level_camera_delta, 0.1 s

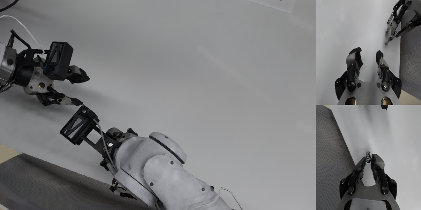R -101 838 141, -39 87 31, 61 -1 79, 16. L -169 811 253, 81 58 -14, -17 0 -99, 40. Camera 926, 0 96 26, 100 0 0

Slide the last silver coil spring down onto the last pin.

R498500502498499498484 L500500500500500500501
